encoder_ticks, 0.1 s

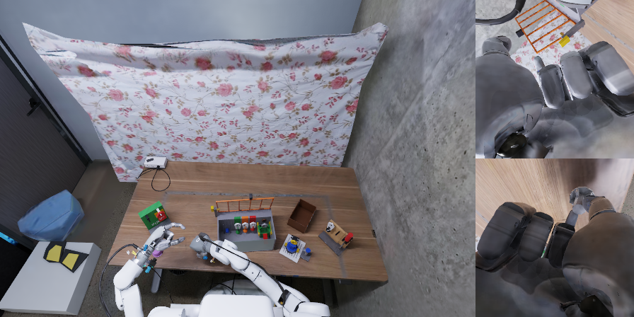R joints -42 -9 -55 -109 -75 3 54, 360 214 68, 6 -1 -100, -75 -66 -4, 14, tips -48 -149 231, -47 -170 231, -22 -137 133, -3 -139 130, 16 -145 125. L joints 85 4 -41 -128 -14 -2 -56, 360 254 302, 10 -96 -25, 97 15 -19, 40, tips -78 138 222, -77 188 222, -35 144 124, -15 144 123, 4 153 118. Camera -81 -19 1332, 65 3 -76, 3 -100 -2
1571,1940,1421,803,1194,2080,2659,14,-48,-149,231,-47,-170,231,-22,-137,133,-3,-139,130,16,-145,125,3016,2091,1585,592,1887,2028,1406,40,-78,138,222,-77,188,222,-35,144,124,-15,144,123,4,153,118

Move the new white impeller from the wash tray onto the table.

1578,1947,1425,844,1199,2081,2642,0,-48,-149,231,-46,-169,231,-22,-137,133,-3,-139,130,16,-145,125,3016,2091,1585,592,1887,2028,1406,41,-77,139,221,-77,188,222,-35,144,124,-15,144,123,4,153,118
